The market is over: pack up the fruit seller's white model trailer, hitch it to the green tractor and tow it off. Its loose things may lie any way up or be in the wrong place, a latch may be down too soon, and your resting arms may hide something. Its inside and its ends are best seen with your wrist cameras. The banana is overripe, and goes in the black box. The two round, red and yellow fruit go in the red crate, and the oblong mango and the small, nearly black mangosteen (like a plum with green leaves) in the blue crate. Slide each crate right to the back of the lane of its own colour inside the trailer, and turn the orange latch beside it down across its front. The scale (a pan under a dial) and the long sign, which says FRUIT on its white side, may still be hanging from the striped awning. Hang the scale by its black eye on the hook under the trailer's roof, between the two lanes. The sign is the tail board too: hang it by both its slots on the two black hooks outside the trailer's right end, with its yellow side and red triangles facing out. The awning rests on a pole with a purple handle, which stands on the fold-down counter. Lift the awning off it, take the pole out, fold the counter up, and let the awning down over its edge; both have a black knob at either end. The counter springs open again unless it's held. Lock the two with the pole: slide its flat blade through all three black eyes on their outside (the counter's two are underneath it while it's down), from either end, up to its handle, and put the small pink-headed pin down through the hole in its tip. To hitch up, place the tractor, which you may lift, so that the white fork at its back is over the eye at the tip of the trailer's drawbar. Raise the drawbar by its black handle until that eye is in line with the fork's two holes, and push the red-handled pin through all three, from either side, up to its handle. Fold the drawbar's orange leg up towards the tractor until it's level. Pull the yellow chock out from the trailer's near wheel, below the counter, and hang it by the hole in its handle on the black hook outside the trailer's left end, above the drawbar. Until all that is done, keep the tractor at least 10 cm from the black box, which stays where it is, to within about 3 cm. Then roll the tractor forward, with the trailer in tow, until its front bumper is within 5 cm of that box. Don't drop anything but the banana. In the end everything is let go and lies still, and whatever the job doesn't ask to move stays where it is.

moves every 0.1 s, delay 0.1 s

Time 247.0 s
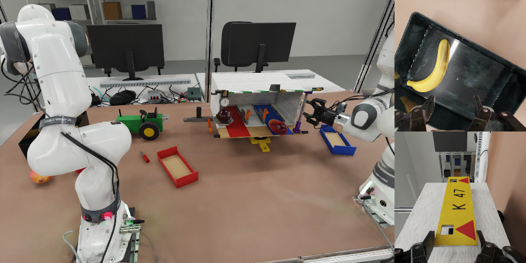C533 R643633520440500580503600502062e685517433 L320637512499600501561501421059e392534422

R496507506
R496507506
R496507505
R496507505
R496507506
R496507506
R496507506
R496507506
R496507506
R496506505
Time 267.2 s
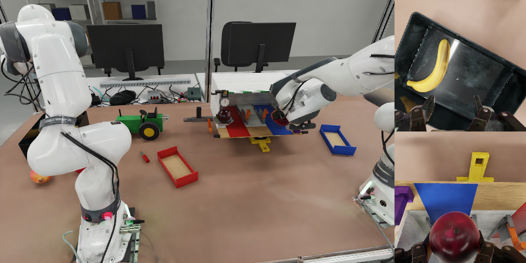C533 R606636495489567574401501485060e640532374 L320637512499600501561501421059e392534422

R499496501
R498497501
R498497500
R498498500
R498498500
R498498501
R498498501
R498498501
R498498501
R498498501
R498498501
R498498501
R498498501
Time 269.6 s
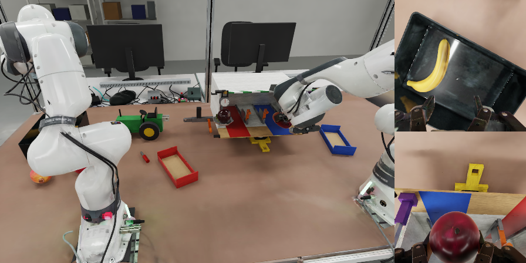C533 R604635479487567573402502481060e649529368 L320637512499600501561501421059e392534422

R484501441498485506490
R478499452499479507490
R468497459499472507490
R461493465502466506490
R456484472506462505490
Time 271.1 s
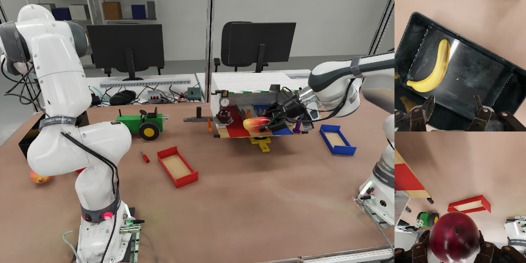C533 R563614443425564514500521402060e681532350 L320637512499600501561501421059e392534422

R520448483517463493490
R536452488516464492490
R548455491515466492490
R564461496513468491490
R574466498511470491490
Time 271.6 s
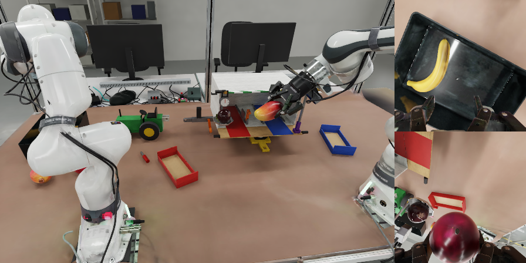C533 R576599443433574492547534419060e689530352 L320637512499600501561501421059e392534422

R581475500508473491490
R583481502506476492490
R584489503503480492490
R584494503501482492490
R583498502500484493490
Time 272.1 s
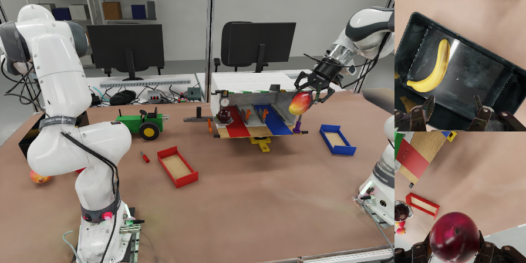C533 R608596447448582477574530440060e694530353 L320637512499600501561501421059e392534422

R580501500499485493490
R570502498498488495490
R560503496497489496490
R537500494497493497490
R517498493497495498490
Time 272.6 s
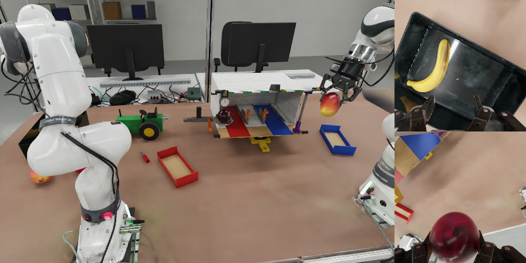C533 R635599449458585469584524452060e693529354 L320637512499600501561501421059e392534422

R505496492498497499490
R501494492
R501493492
R501493492
R501493492
R500493492
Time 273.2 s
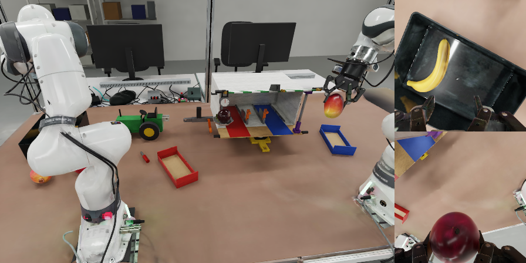C533 R637600448459585467585523453060e693528355 L320637512499600501561501421059e392534422

R500493494
R500495497
R500496498
R501497498
R501497497
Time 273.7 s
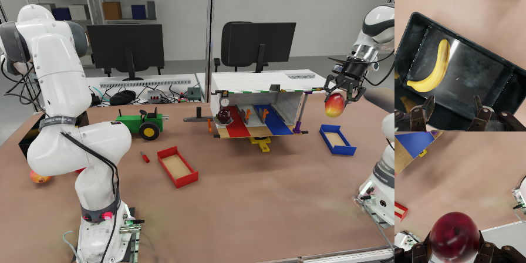C533 R636599448459585466586522453060e693528355 L320637512499600501561501421059e392534422

R501497497
R501497498
R501497498
R500497498
R500498498
R500498498
R500498498
R500498498
R510500498500499499490
R519502498499497498490
R534507500498495497490
R544511501496494497490
R558517502494492498490
R567524502492490497490
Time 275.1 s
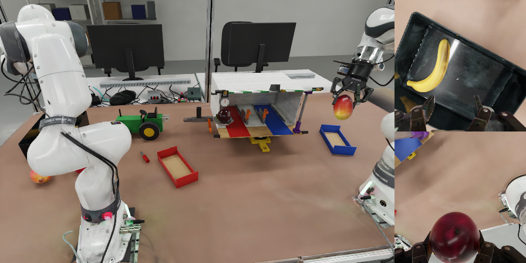C533 R650602447467587462590517459060e691527357 L320637512499600501561501421059e392534422

R572531504490489497490
R572536504488488497490
R569542508488488498490
R566545513488488498490
R558549523490490499490
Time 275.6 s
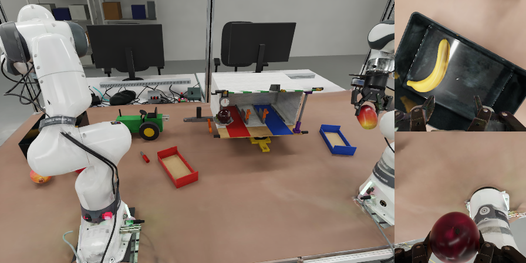C533 R679615447478583449596508472060e690520371 L320637512499600501561501421059e392534422

R551551531492491499490
R539551540493492499490
R532551546494493498490
R521549553496495498490
R514548559497496498490
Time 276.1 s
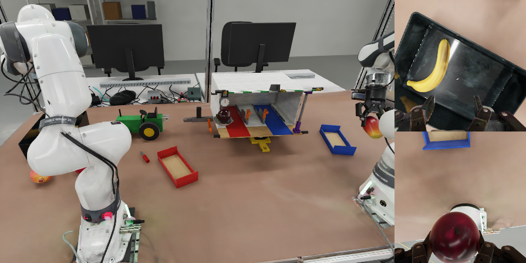C533 R695632459485580441598505481060e689513400 L320637512499600501561501421059e392534422

R504546566498497499490
R494544572
R483539573
R476536571500499501490
R476534559
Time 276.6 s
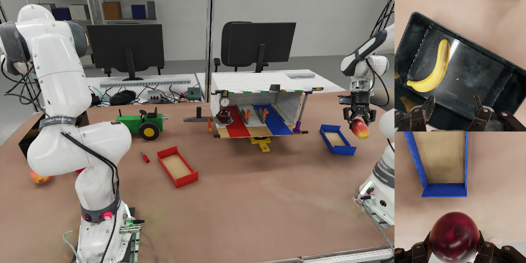C533 R697647482490579439599502485060e688516430 L320637512499600501561501421059e392534422

R477533547
R482533532
R485533521501502502490
R487534513502503502490
R488534508502503502490
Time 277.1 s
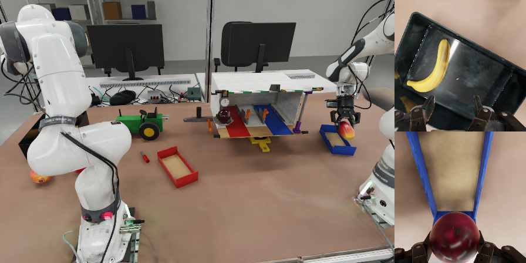C533 R695658494492578438599501487060e685524447 L320637512499600501561501421059e392534422

R488535506502503503490
R488535505502503503490
R488534505502503502490
R489533505502503502490
R489523506502503502490
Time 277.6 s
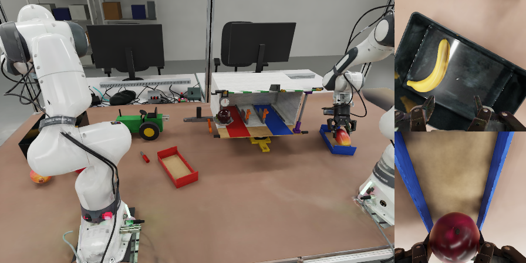C533 R695670494492578438599501488060e685529454 L320637512499600501561501421059e392534422

R489514506502503503490
R489507506503503503490
R489503506503504503490
R489502505503504502490
R489502505503504502490
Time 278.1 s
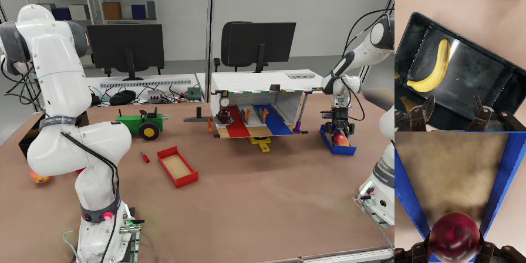C533 R694673494492577437599501488060e685531457 L320637512499600501561501421059e392534422

R489502504503504502521
R489502504503504502521
R489502504503504502521
R489502504503504502515
R489502504503504502500
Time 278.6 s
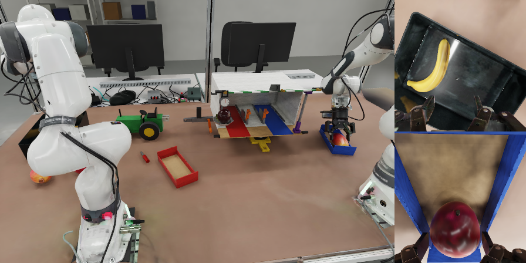C533 R694673495491578438599501487081e685531457 L320637512499600501561501421059e392534422

R492502502502503502500
R495501500
R497500498
R498500498
R498500498
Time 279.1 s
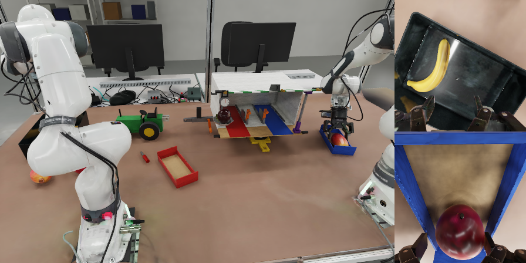C533 R692674496488579439599503485081e685531457 L320637512499600501561501421059e392534422

R498500498
R498500498
R498500498
R499500498
R499500498
R499500498
R499499498
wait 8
R501489507
R503480514
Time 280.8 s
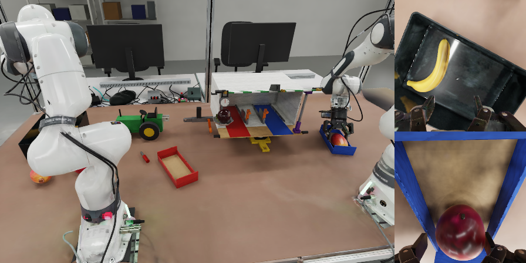C533 R692674495488579440599503485081e685530456 L320637512499600501561501421059e392534422

R504469521
R506461525
R506459522
R506460517
R509472512498499498500
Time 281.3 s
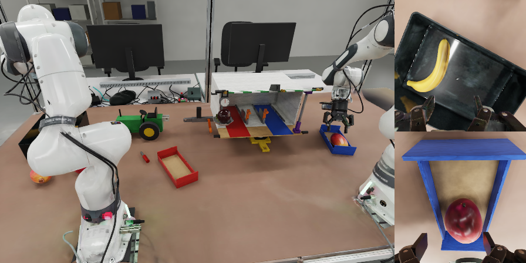C533 R692662503486580442599506484081e686528454 L320637512499600501561501421059e392534422

R512482510497499497500
R523495515497499497478
R534504521496499496478
R544511528496499496460
R551517533495498495473
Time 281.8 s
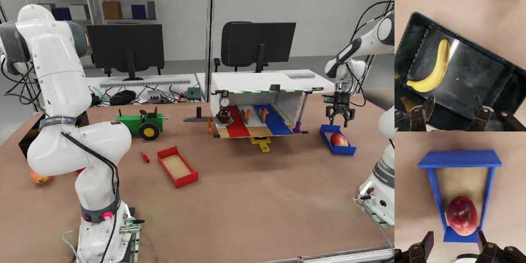C533 R696657509485581444598507482059e687529454 L320637512499600501561501421059e392534422

R548519531494498495467
R542519528494497495480
R530516519494496495489
R521511511494496495500
R515507505494496495500
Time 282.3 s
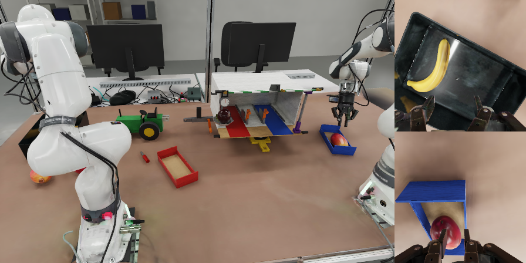C533 R707662517484581444598506481026e691535461 L320637512499600501561501421059e392534422

R513504502494496496500
R513503501495496496500
R513503501495496496500
R513504500495496495500
R513504500495496495500
R513504500495496495500
R512504500495496496500
R512504500495496496500
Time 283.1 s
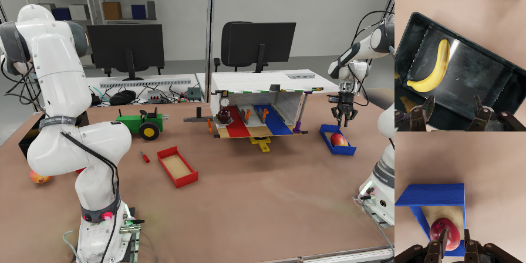C533 R708662517485581443598505482026e691536462 L320637512499600501561501421059e392534422

R510504502496497496500
R509504502496498496500
R508504502496498497500
R508503501497498497500
R508503502497498497500
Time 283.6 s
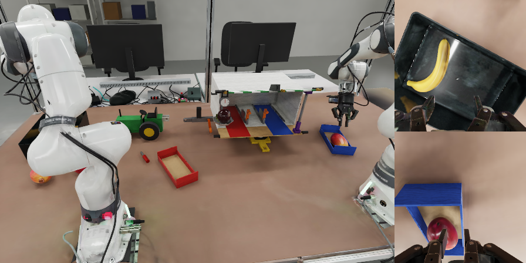C533 R708662517486580442598504482026e691537463 L320637512499600501561501421059e392534422

R508503501497498497500
R508503501497498497500
R508503501497498497500
R508503501497498497500
R508503501497498497500
R506503502497498497500
R504503502498499498500
R502502502
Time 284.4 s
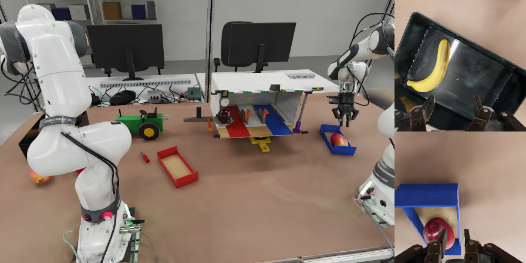C533 R710663517488579440599503484026e691538464 L320637512499600501561501421059e392534422

hold
hold
hold
hold
hold
hold
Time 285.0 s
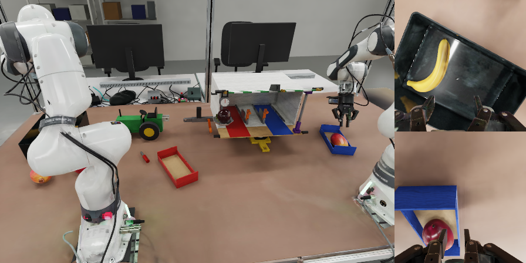C533 R710663518489579440599502484026e691539465 L320637512499600501561501421059e392534422

hold
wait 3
R498508493
R497517487
R496523482
R496528480
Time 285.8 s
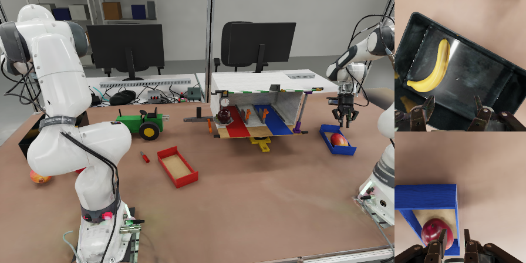C533 R710665515489578438599502484026e690539465 L320637512499600501561501421059e392534422

R495529481
R495528481
R495525483
R495524484
R495517489
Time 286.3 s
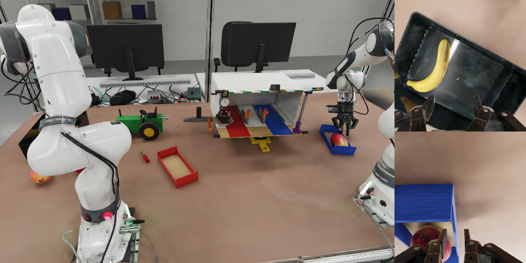C533 R709674508490578438599501484026e690540465 L320637512499600501561501421059e392534422

R495511493
R496506497
R496504500
R496504500
R496504500
R496504500
R496504500
R496504500
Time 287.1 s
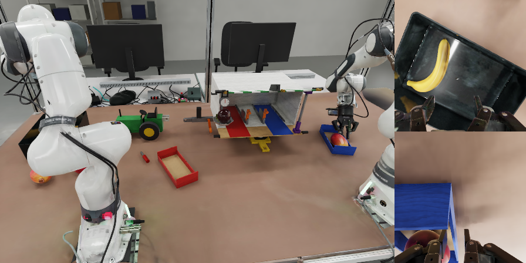C533 R709676507490578438599501484026e690540465 L320637512499600501561501421059e392534422

R496503499
R496501498
R497499498
R498497499
R499496500
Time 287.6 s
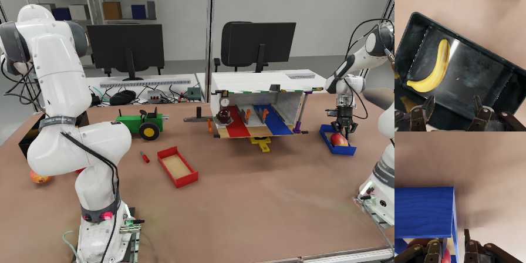C533 R708678507490579439599501485026e690539465 L320637512499600501561501421059e392534422

R499495500
R499495500
R499495500
R499495500
R499495500
R499495500
R499496499
R499497499
R499499499
R498500499
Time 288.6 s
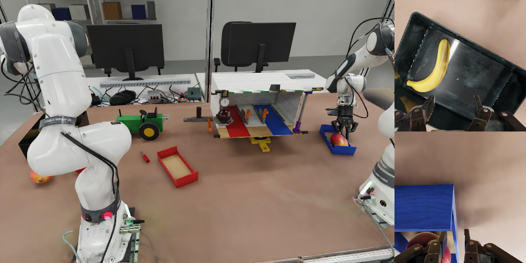C533 R709676507490579440599501485026e690539465 L320637512499600501561501421059e392534422

R498501499
R498501499
R498501500500501500474
R499501500500501500474
R499501500500501500475
R499501500500501500490
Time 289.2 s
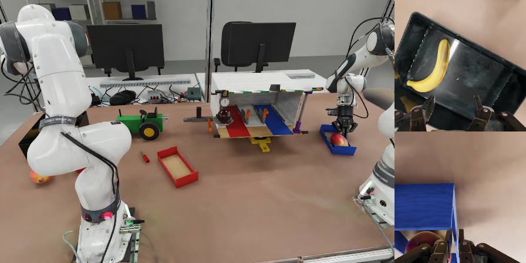C533 R708676507490579440599501485004e690539464 L320637512499600501561501421059e392534422

hold
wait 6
R499492500
R499483500
R499475500
R499467499
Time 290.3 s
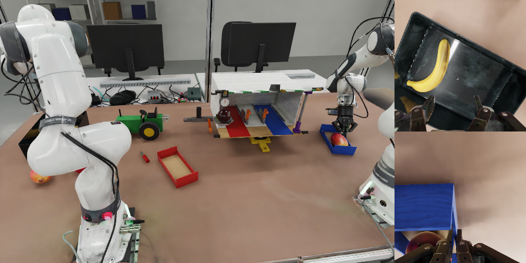C533 R708675508489580441599501483004e690537463 L320637512499600501561501421059e392534422

R499464497
R500463495
R501472494
R502481494497498500496
R503489494497498500496
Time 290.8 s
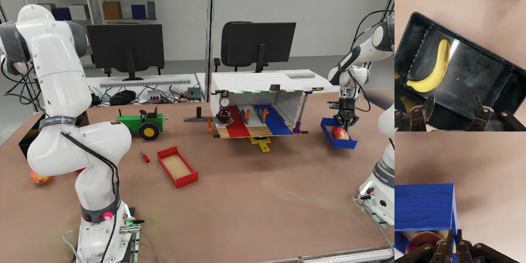C533 R707666508488581442598502482004e690533459 L320637512499600501561501421059e392534422

R504493494497498500496
R504494494497498500496
R504494495497498500496
R505494496497498500496
R505493496497498500496
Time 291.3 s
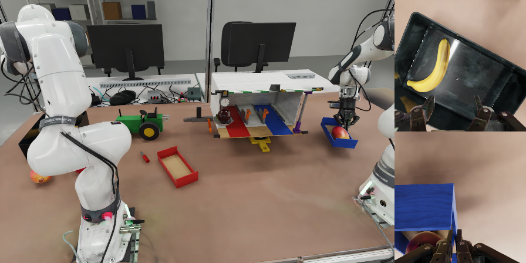C533 R707666508488580442598502482004e690533459 L320637512499600501561501421059e392534422

R504493496497498500496
R504493496497498500496
R504493496497498500496
R504493496497498500496
R504493496497498500496
R504494498498498500496
R505495500
R505496502
R505497502
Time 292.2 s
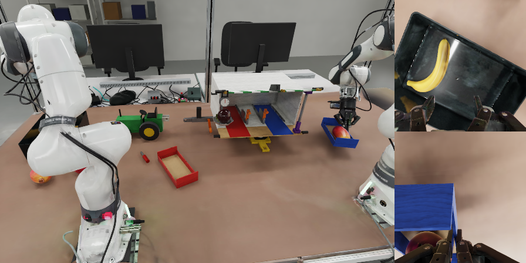C533 R707665506487579440598502482004e690533459 L320637512499600501561501421059e392534422

R505497501
R505497501
R504497501
R504497501
R504497501
R504497501
R504497501
R504498501
R503499501
hold
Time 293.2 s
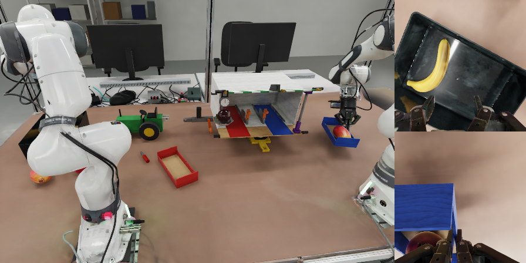C533 R708664507489579440599501483004e690532458 L320637512499600501561501421059e392534422

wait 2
R498488492
R495475484
R491455470500501499496
R487439458
R482430447502503498496
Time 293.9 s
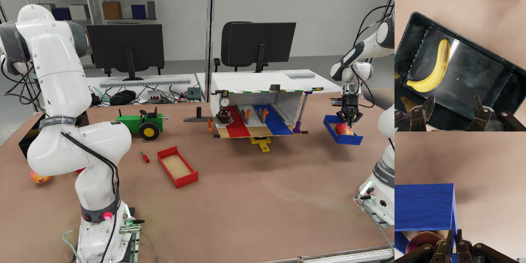C533 R707655502489577438599502484004e690527451 L320637512499600501561501421059e392534422

R478426441502504497496
R474429438503504497496
R471433437503503497496
R467438437502498497496
R464441438502494497496
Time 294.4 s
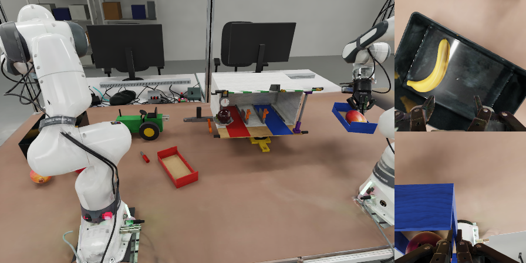C533 R700626482488577438598501482004e688515423 L320637512499600501561501421059e392534422

R460445442502484498496
R457449445502476498496
R454452448502467499496
R453455451502461500496
R452458456502458501496
